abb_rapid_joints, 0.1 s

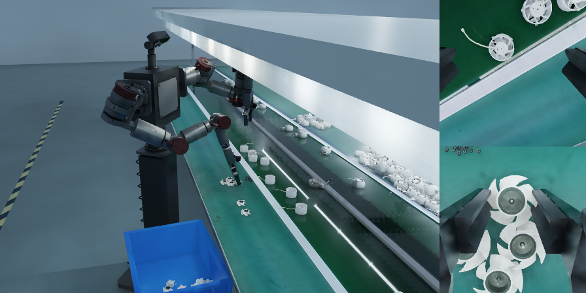R joints 152 -110 -110 -47 6 90 18, 402 6 18, 28 14 -95, 46 -89 0, 34. L joints 34 47 -65 -114 -81 130 -69, 319 469 182, 1 0 -100, 0 -100 0, 83. Camera 934 -1742 871, -32 88 -34, 94 34 0
T_ROB_R: MoveAbsJ [152.1,-110.0,-109.7,-47.3,6.0,90.0,18.4], vmax, fine, tool0;
T_ROB_R: g_MoveTo 34.3;
T_ROB_L: MoveAbsJ [34.4,46.6,-65.2,-114.0,-80.6,130.2,-69.1], vmax, fine, tool0;
T_ROB_L: g_MoveTo 82.6;

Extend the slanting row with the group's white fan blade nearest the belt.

T_ROB_R: g_MoveTo 28.4;
